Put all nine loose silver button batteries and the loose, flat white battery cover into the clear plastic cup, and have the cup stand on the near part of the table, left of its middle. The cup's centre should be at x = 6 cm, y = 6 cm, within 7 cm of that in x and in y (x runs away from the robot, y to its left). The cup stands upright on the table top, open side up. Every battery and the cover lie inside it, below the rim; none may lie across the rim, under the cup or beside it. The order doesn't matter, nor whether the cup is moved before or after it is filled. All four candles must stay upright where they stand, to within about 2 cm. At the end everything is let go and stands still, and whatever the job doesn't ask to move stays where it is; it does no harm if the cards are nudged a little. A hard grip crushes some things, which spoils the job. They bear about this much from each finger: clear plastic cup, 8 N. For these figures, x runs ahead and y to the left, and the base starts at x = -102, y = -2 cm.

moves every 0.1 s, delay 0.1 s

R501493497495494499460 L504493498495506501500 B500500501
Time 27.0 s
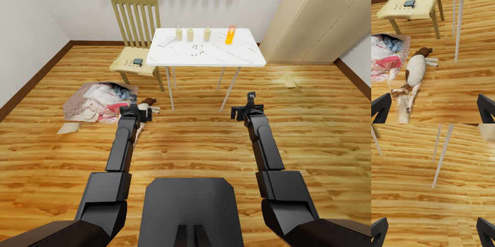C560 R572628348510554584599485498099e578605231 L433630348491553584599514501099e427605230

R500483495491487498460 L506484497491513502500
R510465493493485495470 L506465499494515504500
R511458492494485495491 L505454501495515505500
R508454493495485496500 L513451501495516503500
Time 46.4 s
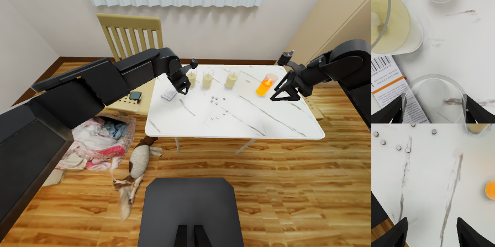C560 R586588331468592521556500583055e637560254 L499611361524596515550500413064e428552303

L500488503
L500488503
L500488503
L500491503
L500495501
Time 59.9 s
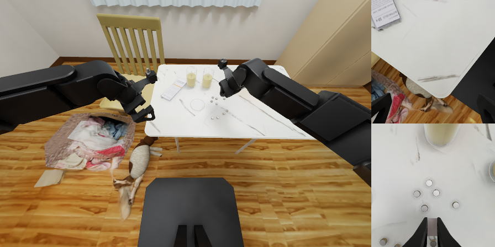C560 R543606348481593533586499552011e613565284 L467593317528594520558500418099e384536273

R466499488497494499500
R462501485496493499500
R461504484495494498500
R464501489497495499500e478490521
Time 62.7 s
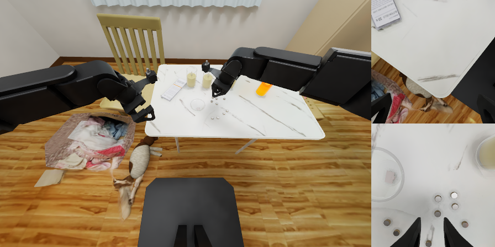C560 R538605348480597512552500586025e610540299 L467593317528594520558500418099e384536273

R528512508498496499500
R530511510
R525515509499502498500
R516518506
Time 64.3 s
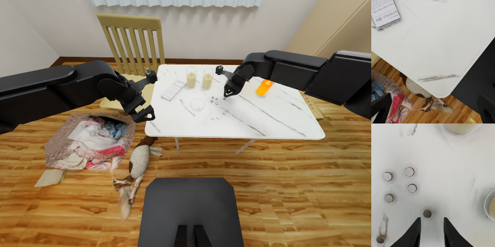C560 R553614356481597512549499587025e612540297 L467593317528594520558500418099e384536273

R498511495
R498511495
R497509495
R498504497
hold
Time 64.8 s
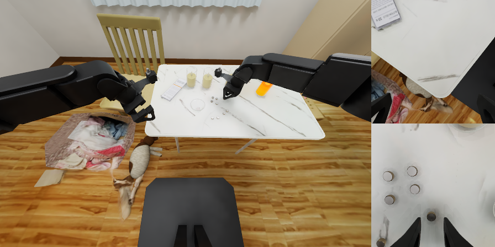C560 R552617355481598510549500587025e611541297 L467593317528594520558500418099e384536273

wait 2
R500504499
R499508498
R499510498
R500509498
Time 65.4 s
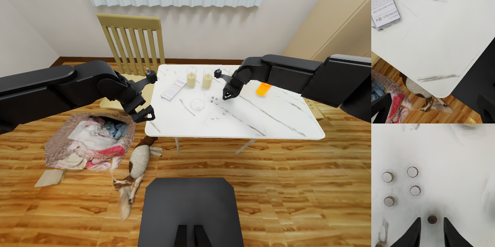C560 R552618354481598510549501587025e611541298 L467593317528594520558500418099e384536273

R500505500
R501503501
R500503500501501500495
R500503499501501500495
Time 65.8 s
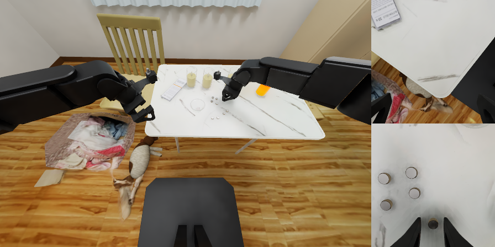C560 R552620354481598510549500587024e610542298 L467593317528594520558500418099e384536273

R500503498500500500493
R501503498500500500493
R500504497500499500493
R501504498500500500494
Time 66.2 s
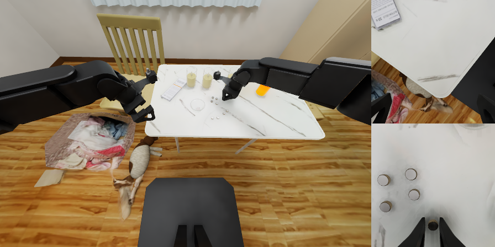C560 R552620354481598511549500587015e610542298 L467593317528594520558500418099e384536273

R501503498499500500495
R502503498
R502497499
R502491499
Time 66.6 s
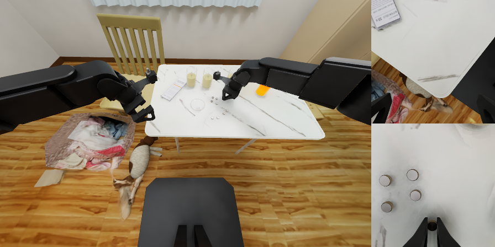C560 R551620354480598511549500587010e610542298 L467593317528594520558500418099e384536273

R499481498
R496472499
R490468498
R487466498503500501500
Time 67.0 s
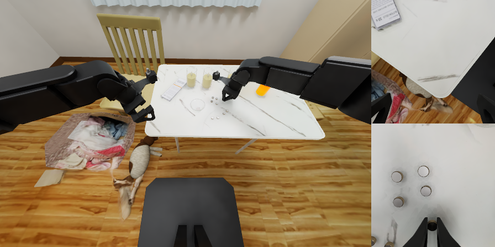C560 R551618352483598507549502587010e610542298 L467593317528594520558500418099e384536273

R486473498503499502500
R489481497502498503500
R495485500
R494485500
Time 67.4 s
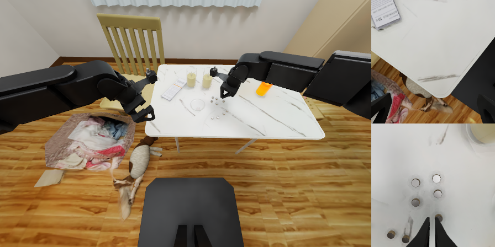C560 R546612350483598508549501587006e611540298 L467593317528594520558500418099e384536273

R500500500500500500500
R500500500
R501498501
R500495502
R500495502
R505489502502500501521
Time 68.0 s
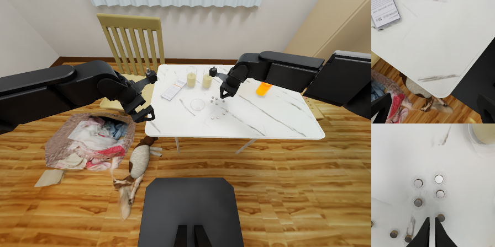C560 R546612350483598508549501587006e611540298 L467593317528594520558500418099e384536273

R511483501503500502521
R513491502503501502512
R511501503
R506504504
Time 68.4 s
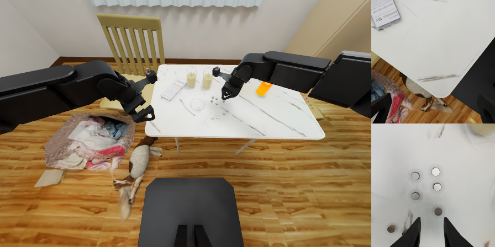C560 R549612349482598510549501587025e613539296 L467593317528594520558500418099e384536273

R505506503
R506507502
R505504502
R503503502
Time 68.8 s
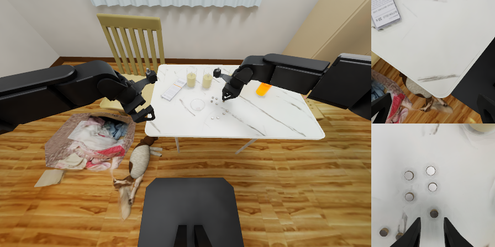C560 R550614350481598511550500587025e613540296 L467593317528594520558500418099e384536273

R502504503
R501505502
R499503502
hold
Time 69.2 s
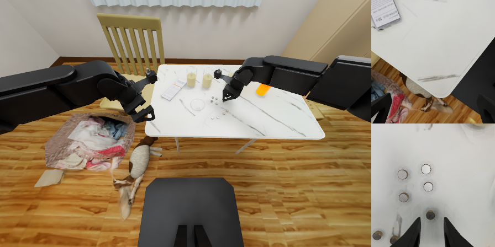C560 R551616351481598511550500586025e613541296 L467593317528594520558500418099e384536273

R499499501
hold
hold
R500498501
R500498501
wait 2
R499502498
R499504496499499500500
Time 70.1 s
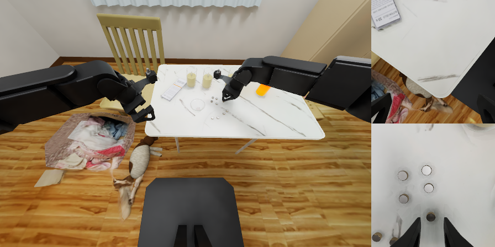C560 R551616351481598511550500587025e613541296 L467593317528594520558500418099e384536273

R499507495
R499508497
R499510498
R499510498
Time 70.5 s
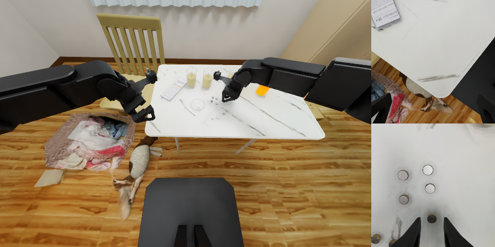C560 R550618351481597511549500587025e613542296 L467593317528594520558500418099e384536273

R499508498
R500507498
R500505498499500499495
R500504498499500499495
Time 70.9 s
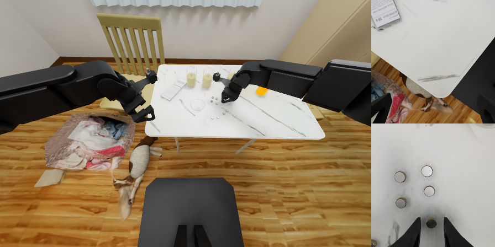C560 R550619351481597511549500587025e612543296 L467593317528594520558500418099e384536273

R499504498499500500493
R500504498499500500493
R500505497499500500493
R499503497500500500494
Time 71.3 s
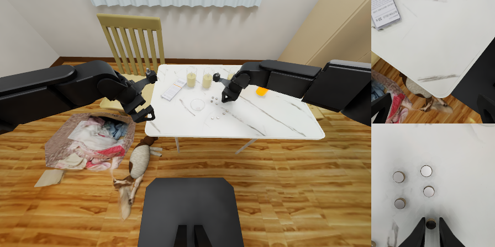C560 R550620351481598511550500587014e612543296 L467593317528594520558500418099e384536273

R499503498500500500495
R499503498500499500495
R499502498499499500495
R499501498499500499495
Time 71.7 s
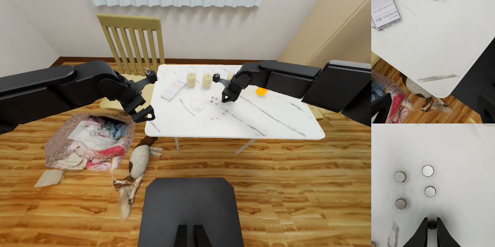C560 R550620351481598511549500587010e612543296 L467593317528594520558500418099e384536273

R499496499500500500506
R499490498
R498480498
R495472498
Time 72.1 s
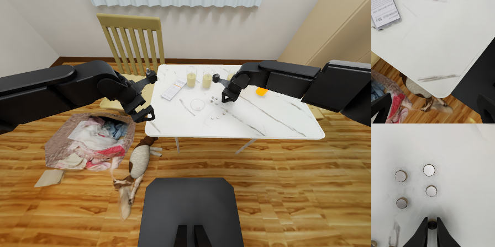C560 R550620350482598509549501587010e612543296 L467593317528594520558500418099e384536273

R491467500
R488467500
R487475499
R489482499
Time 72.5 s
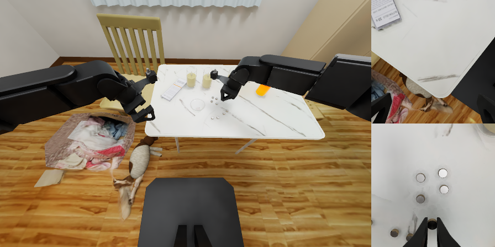C560 R547613347483598508549501587010e612540297 L467593317528594520558500418099e384536273

R492486500
R491485500
R492486502
R493487503
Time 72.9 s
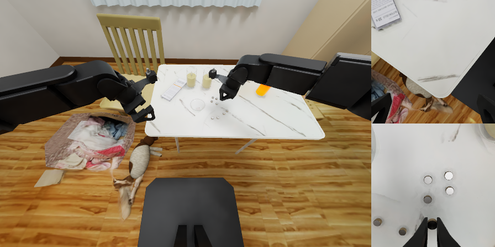C560 R545612346483598508549501587010e612540297 L467593317528594520558500418099e384536273

R495488504
R495488503
R495488503
R495488503
R497491503
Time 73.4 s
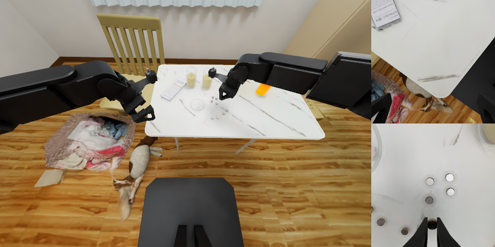C560 R544610347482598509549501587010e612540297 L467593317528594520558500418099e384536273

R498497501
hold
hold
R490498497
R480497494
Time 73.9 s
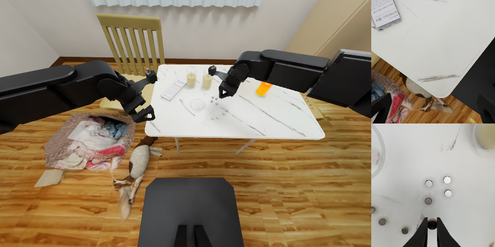C560 R544608347482598510549501587010e612539297 L467593317528594520558500418099e384536273

R467496489500497500500
R462496486500497500500
R473498490
R475499490500497500500
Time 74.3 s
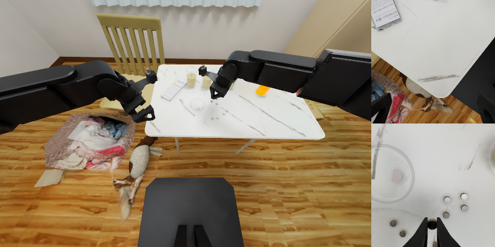C560 R532607344482598509548501587010e607540300 L467593317528594520558500418099e384536273

R474499490
R475500491
R472505489500497500500
R474511490e479504510
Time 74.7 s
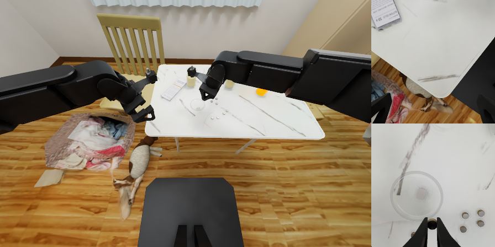C560 R522605341481598509547501588010e601542303 L467593317528594520558500418099e384536273

R479509491e483500508
R490522491499496499500
R499531498
R505533500
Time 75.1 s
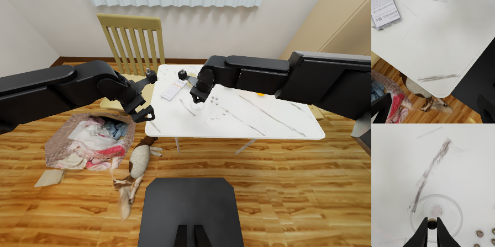C560 R514607338478597510545501589010e595543306 L467593317528594520558500418099e384536273

R505531497498500497500
R505519499499499497514
R505510503500501498510
R504498505500500498505
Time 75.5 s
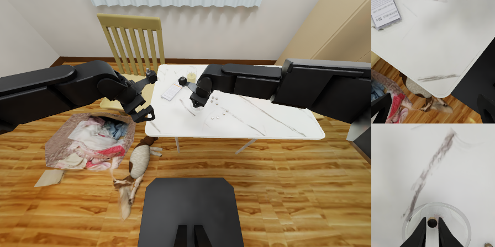C560 R514614338479597509545502589016e594545306 L467593317528594520558500418099e384536273

R504487505
R508476509
R513467513501499500500
R524478516502499500507
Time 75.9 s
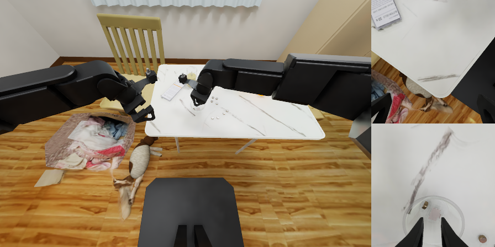C560 R515609339481598506543502590019e595543306 L467593317528594520558500418099e384536273

R538495520502501499507
R534506515500503499505
R535509517500504498500
R536510517
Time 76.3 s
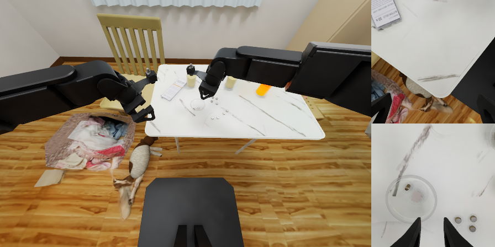C560 R523605344480598508540501592025e600538304 L467593317528594520558500418099e384536273

R534510515499503498500
R537511517500504498500
R534511516
R536511516500503497500
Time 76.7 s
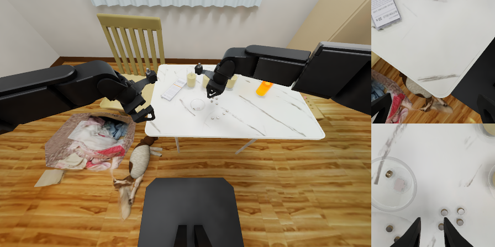C560 R531607348478597507538502592025e604537303 L467593317528594520558500418099e384536273

R531514515500504497500
R522516512500503498500
R519519508500502497500
R517519506500502497500
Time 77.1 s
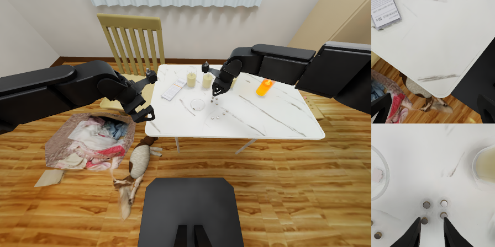C560 R537609353478597508540501592025e605537302 L467593317528594520558500418099e384536273

R515518502499502497500
R513517500499502497500
R510517499
R508517499
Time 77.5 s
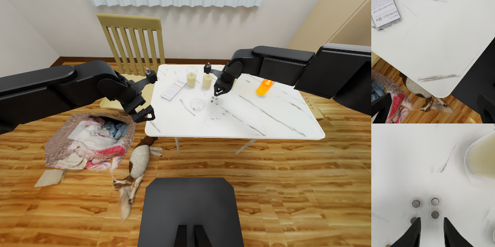C560 R540611355478597509541500591025e605538302 L467593317528594520558500418099e384536273

R508519499498501497500
R506519499
R506515499
R506512498
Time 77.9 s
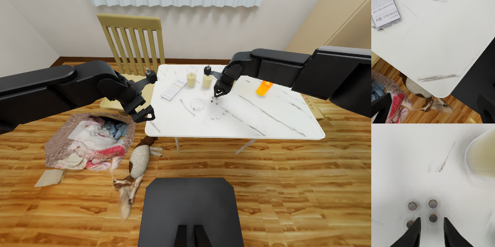C560 R540614355479597509541501591025e604539302 L467593317528594520558500418099e384536273

R507510498
R507510498
R507510498
R507510498
R505508498
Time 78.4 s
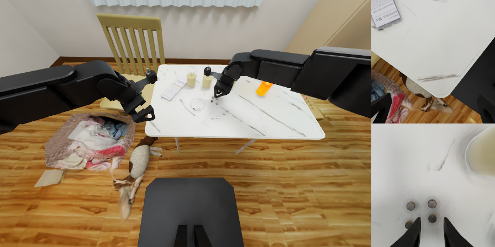C560 R541615355480598509542501591025e604539302 L467593317528594520558500418099e384536273

R503505499
R501502500
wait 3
R500504498
R500508497
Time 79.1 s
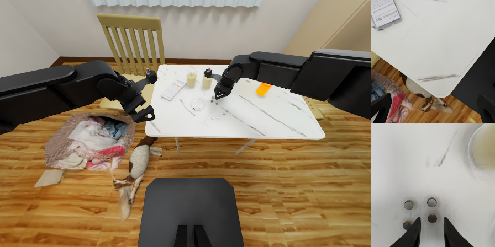C560 R542617355481598508542501591025e604540302 L467593317528594520558500418099e384536273

R500509497
R500508498
R500504501
R499502501
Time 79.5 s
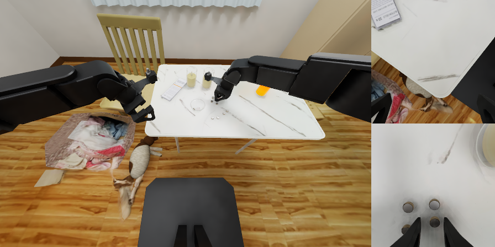C560 R542620354481598508542501591025e604541302 L467593317528594520558500418099e384536273

R498502501501499501495
R498502501501500501495
R499502499500500500493
R500503499500501500493
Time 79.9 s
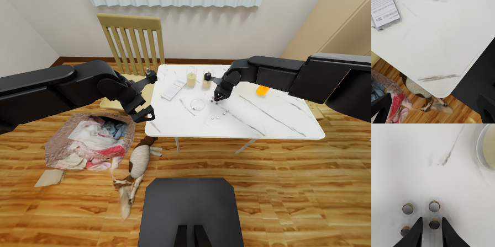C560 R542620354480598509540500591020e604541302 L467593317528594520558500418099e384536273

R500503500500501500493
R500503499499500500494
R501503499499500499495
R501502500500501499495
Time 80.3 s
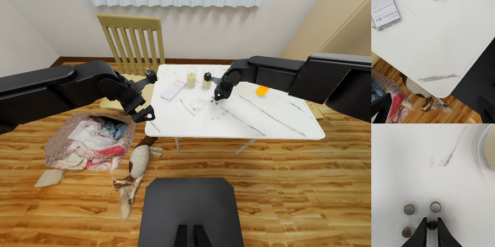C560 R542620354480598508540500592011e604542302 L467593317528594520558500418099e384536273

R501496501
R501491500
R498481498
R495472498
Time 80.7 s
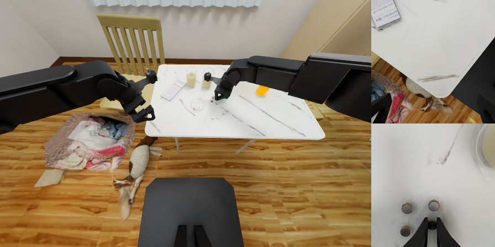C560 R542620354482598508541500591010e604541302 L467593317528594520558500418099e384536273

R490467497
R488466496
R487475495
R489482496501499503500
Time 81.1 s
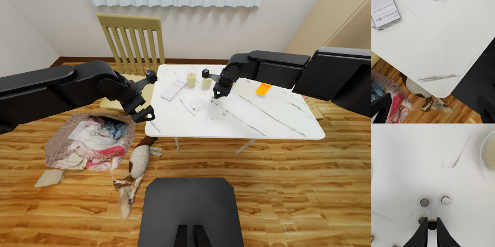C560 R539613351483598507541501591010e604539302 L467593317528594520558500418099e384536273

R494486499e504500498
R493485499e503500498
R494488501501500503500
R497492499
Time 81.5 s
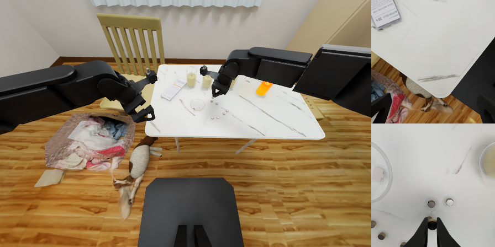C560 R536610350482598507541501591010e605538302 L467593317528594520558500418099e384536273

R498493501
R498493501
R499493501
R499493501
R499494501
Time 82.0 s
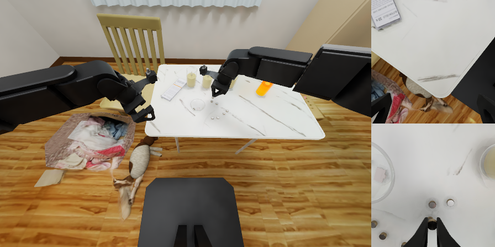C560 R536609350482598508541501591010e605538302 L467593317528594520558500418099e384536273

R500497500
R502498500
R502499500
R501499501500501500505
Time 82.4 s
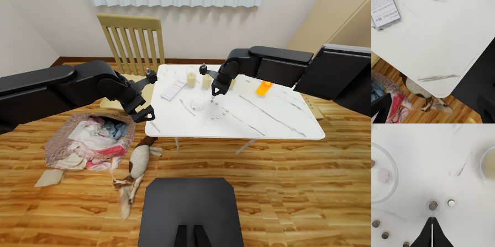C560 R536609350481598508541501591001e605538302 L467593317528594520558500418099e384536273

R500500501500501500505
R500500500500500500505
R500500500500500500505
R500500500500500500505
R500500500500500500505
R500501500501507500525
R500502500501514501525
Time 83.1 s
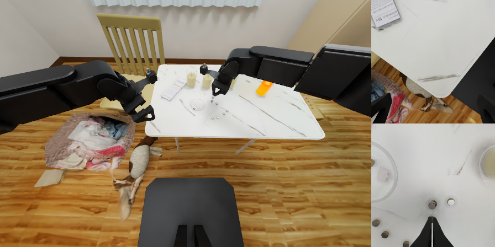C560 R536608350481598509543500590007e606539301 L467593317528594520558500418099e384536273

R499506496501515502514
R499512493500515502500
R498514492500514501500
R498512495501514501500
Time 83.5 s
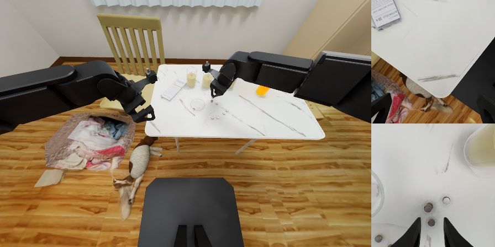C560 R536610351482597515564500577025e607542300 L467593317528594520558500418099e384536273

R497508496501507501500
R496508496501507501500
R498508499501511501500
R496508496500507501500
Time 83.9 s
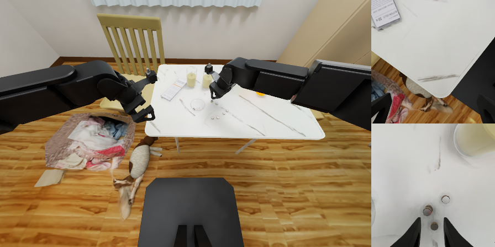C560 R537613351484597519577500564025e607546299 L467593317528594520558500418099e384536273

R494508495501509501500
R493507497502513501500
R489507495501506501500
R488506495e494513499
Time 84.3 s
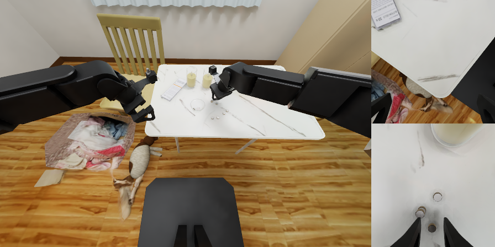C560 R539615350487596523587500550025e607549298 L467593317528594520558500418099e384536273

R492504498e496509499
R493504498
R494504498
R494503498
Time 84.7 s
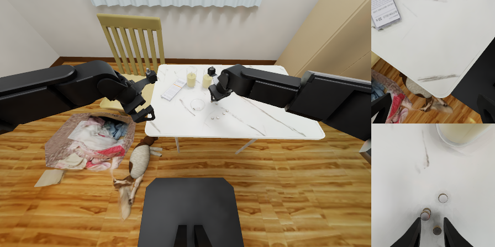C560 R538616350487596524587499550025e606552297 L467593317528594520558500418099e384536273

R494503498
R494503498
R494503498
R495503498
R498503499
hold
